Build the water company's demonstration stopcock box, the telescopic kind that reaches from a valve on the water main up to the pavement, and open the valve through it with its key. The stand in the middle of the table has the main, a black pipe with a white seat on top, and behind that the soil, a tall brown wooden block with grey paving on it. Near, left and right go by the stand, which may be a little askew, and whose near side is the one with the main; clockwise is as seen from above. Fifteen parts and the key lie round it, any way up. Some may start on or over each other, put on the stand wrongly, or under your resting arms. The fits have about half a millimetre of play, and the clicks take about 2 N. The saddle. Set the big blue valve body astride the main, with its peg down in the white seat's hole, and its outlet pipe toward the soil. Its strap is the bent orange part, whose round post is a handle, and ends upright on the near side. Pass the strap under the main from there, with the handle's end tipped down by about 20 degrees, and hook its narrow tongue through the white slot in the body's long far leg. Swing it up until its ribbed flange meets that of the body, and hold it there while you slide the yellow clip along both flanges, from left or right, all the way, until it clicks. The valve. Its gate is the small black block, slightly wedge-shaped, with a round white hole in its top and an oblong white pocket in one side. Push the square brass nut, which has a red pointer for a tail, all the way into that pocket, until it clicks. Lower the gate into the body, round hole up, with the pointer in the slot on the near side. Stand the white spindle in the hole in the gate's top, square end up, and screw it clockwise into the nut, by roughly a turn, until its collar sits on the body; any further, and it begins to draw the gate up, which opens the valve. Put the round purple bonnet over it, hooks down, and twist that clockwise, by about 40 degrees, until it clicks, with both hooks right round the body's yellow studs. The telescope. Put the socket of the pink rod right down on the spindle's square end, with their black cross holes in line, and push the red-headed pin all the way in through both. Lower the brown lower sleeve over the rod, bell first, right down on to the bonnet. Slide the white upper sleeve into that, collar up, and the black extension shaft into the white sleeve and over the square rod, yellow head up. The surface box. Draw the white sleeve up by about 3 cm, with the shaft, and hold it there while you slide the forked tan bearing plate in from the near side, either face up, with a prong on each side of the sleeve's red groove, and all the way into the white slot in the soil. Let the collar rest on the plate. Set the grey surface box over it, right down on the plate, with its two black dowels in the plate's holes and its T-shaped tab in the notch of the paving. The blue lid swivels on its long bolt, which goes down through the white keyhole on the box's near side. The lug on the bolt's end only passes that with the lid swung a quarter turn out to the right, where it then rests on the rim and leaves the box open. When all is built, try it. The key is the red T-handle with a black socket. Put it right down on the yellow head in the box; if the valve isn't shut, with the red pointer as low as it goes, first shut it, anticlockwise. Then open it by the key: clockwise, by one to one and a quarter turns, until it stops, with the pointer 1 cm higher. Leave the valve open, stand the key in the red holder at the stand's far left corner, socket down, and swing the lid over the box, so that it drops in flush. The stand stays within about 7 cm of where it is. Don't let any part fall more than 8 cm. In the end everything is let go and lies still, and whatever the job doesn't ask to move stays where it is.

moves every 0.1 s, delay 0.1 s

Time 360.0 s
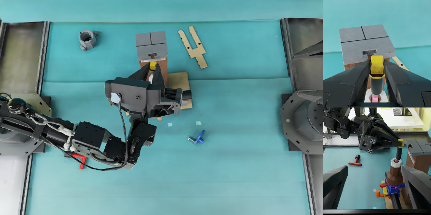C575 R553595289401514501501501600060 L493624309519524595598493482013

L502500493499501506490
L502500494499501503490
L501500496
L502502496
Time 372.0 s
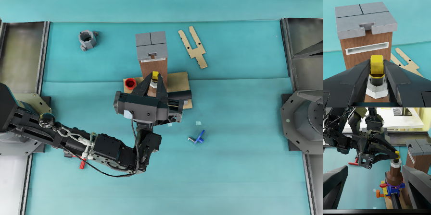C575 R553595289401514501501501600060 L494635307516519597599500483013

L499508502
L499509502
L499510502
L499508502
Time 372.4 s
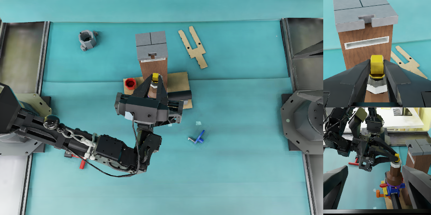C575 R553595289401514501501501600060 L494638307516519597599500484013

L499507502
L499505502
L498505502
L499503501
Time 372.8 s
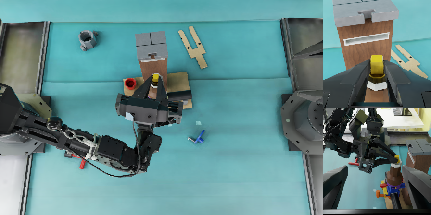C575 R553595289401514501501501600060 L494639307516518597599499483013

L499501499500500501490
hold
hold
hold
hold
L499502501
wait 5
R489508506510500494494 L500501499500500500517
R479516511520501489494 L500501500500500500517
R469526520528501483491 L498498486500500500513
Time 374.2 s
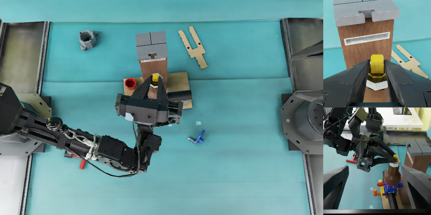C575 R551597290402518502501494600057 L494640307516518597599500484021

R464531523534499480494 L496494472
R465535527535498477491 L487485468491507506500
R466537529534496476494 L480479470481513513500
R470539532533493475500 L473470481474521514511
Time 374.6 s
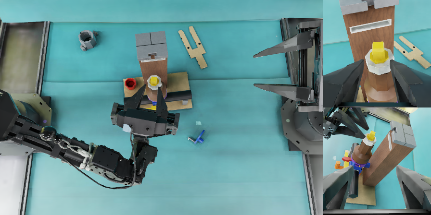C575 R539609298409540511491454589046 L491639299518525595598508479029

R472540534532492475500 L469464492472525513511
R476544536530490474500 L468464495473530509516
R479545535528487473500 L467466495474532505511
R484546538526485472500 L466465496478535499516
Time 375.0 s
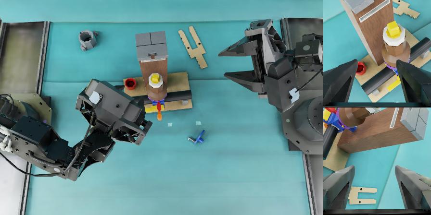C575 R529626309424562520460431560045 L480629294538558572582514445046

R487548538524484471500 L464463494480537495511
R491550539521482471500 L463461493486537487506
R494552539519480471500 L462460492490537482500
R500553539516478471500 L462459492497534475500
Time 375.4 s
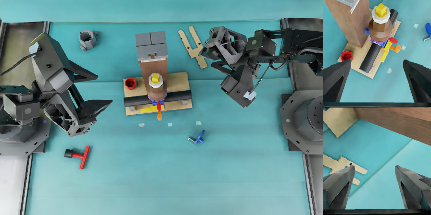C575 R525646322445580525424440526045 L466617292566567533547496412059

R504554539514477470500 L462458493502529471500
R509556537511476470500 L463459493507523468500
R512557535509475470500 L465460493510518467500
R515552532505476473500 L473467495510512471500
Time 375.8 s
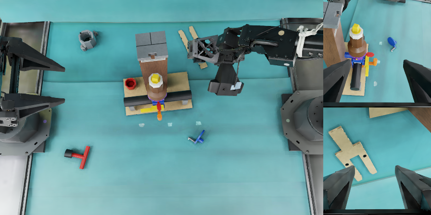C575 R526668334471592526404473490045 L451603289592539506509492401059

R516545528503478476500 L481475497508507477500
R512533520501486485500 L491487499503502488500
R507524514500492492500 L500494500501500495500
R503508508501496497500 L504498500
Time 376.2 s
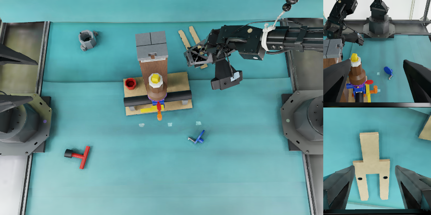C575 R530686342490597523406498465044 L444595288599515500500500400059

R502499505 L505498499
R501494503 L505499499
R500494502 L505498499
R501492503 L505500500
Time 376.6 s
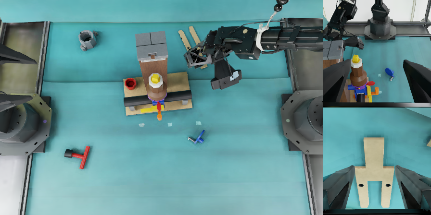C575 R531689343492597523407501463044 L444595289599514500500500400059

R501492502 L503499499
R500492502
R500493502
R501495502 L500497500
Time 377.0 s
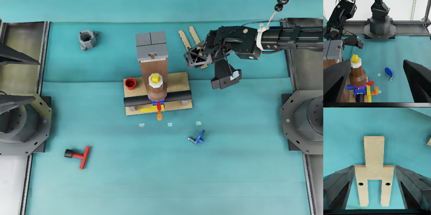C575 R531688344491597523407501463044 L445596288599515500500500400059

R500497501 L500497500
L500497500
hold
hold
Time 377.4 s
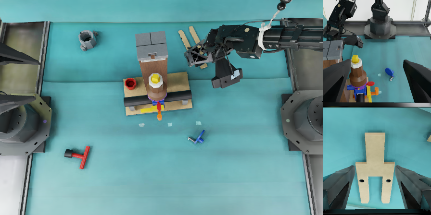C575 R531687344491597524407500463044 L445595288599515500500500400059

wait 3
R499502501
R499506503499501501500
R498507504
R499509503
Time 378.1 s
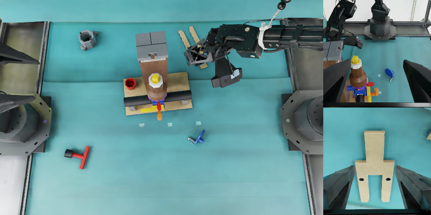C575 R531687345490597524407499464044 L445595288599515500500500400059

R500512500
R501513499499501498500
R502514499
R502513498
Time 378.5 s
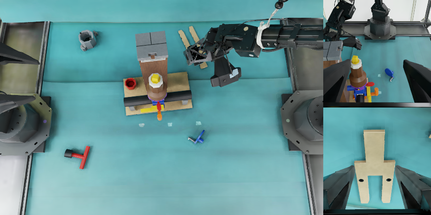C575 R530689346490597524407499464044 L445595288599515500500500400059

R502513499
R503514500
R503514500
R503514499
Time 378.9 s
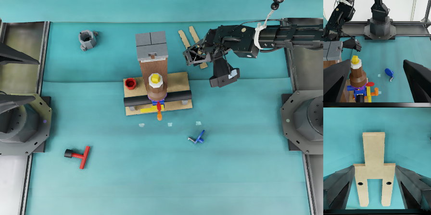C575 R530690346490597524407499464044 L445595288599515500500500400059

R503516499
R503515499
R503514498
R504512498
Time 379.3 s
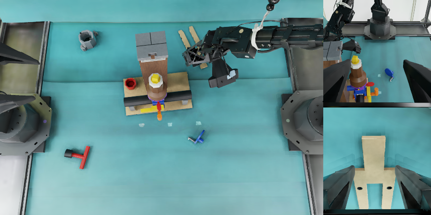C575 R530693347490597524407499464044 L445595288599515500500500400059

R504512497
R505512497
R505513497
R505513496
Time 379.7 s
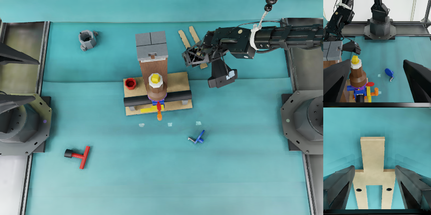C575 R529694347489596524407499464044 L445595288599515500500500400059

R506513496498501498500
R506514496498501497500
R506513496498501497500
R506513497
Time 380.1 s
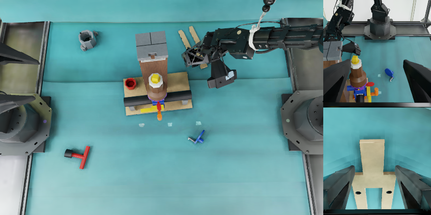C575 R529695347489596524407499464044 L445595288599515500500500400059

R504510497499500498500
R500500500500500500500
R500500500
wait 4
R500500499500500500460
R500500500500500500460
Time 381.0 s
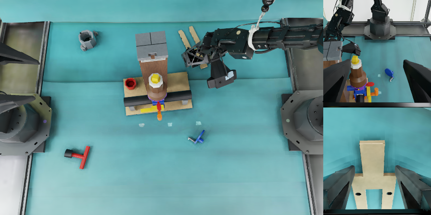C575 R529695347490597524407499464037 L445595288599515500500500400059

R501501500500500500470
R500500499500500500478
R500500499500500500478
R500500499500500500478
R501501499
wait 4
R502489496500499500490 L506500512495494504500
R502478493 L513500523491488509500
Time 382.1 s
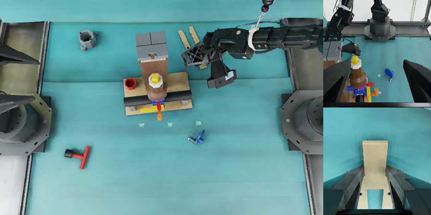C575 R529695347489596524407499464023 L445595288599515500500499400059

R504472471500493500490 L523500536484480515495
R504472451501487502490 L530501541479477518495
R501472435501483503490 L534503540476476520494
R500472431501483503490 L535505540475476520500
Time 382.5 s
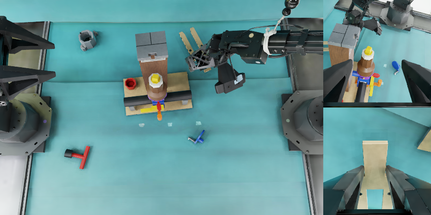C575 R530685337485596524410497457023 L453595300592534517525480405054

R498471432500490499490 L535508536475476519500
R497471432498497495490 L535509533474476518500
R493470434499505489490 L535514527474477518500
R488466436500511487490 L534516523474477518500
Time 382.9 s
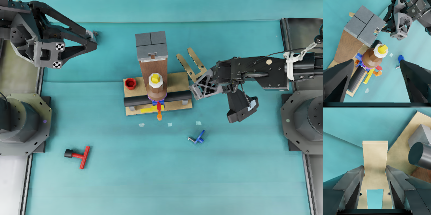C575 R530674314485596522414498449023 L468600312574562526558462428052

R482465439504517485490 L534520516475477519500
R480466440506520484490 L532522511475477519500
R474465442509523487490 L530527503477476520500
R471464443510525489490 L528530497478476521500
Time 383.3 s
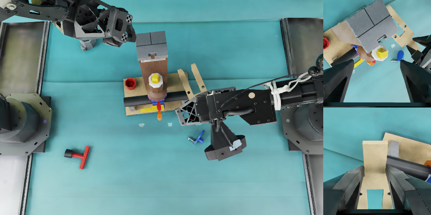C575 R524661292507596527406515470023 L481609317548585520584461463052

R465465446507518497490 L525535488480477524500
R462465448504511504490 L523538480481478525500
R458465453500503512490 L515534474486482524500
R456466456497498516490 L510529471489485522500
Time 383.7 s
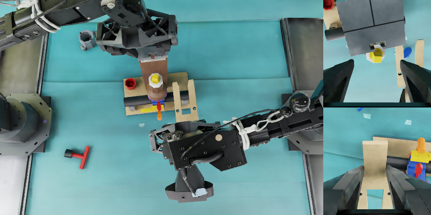C575 R512649274514594532402518492023 L492625313515599506599485499052

R462473471496497515490 L503519478494491514500
R468480484496498512490 L498513486497496507500
R479489500497499507490 L496501494
R489494509499499504490 L494495498
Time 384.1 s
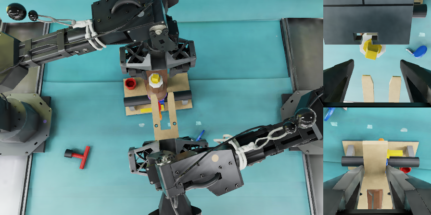C575 R500640265498596528401502489023 L495635306498600499600502510052

R494498513 L493493499
R496498512 L493492500
R499498507 L493492499
R500497504 L493492499
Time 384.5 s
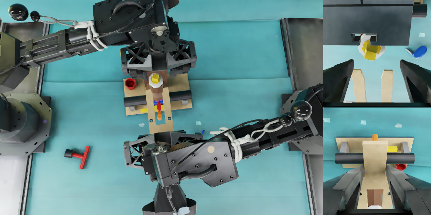C575 R497640268497596527401500489023 L495636306497600499599503510052

R500497502 L494492499
R500496502 L495491500
R500494501 L497492499
R500495502 L498495499
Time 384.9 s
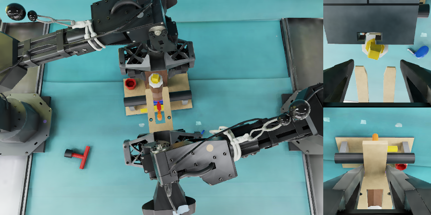C575 R497641268497596527401500489023 L494635306497600499599503510052

R501496501 L499497500
R500496501
R500497501
hold
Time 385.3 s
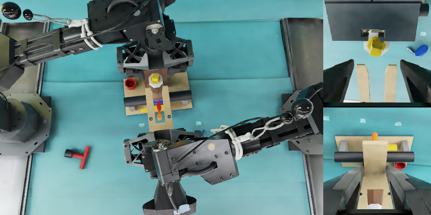C575 R497640269496596527401499488023 L494634306498600499599502510052

hold
L497506505
L496510509501500500500
L497516508
L499518507
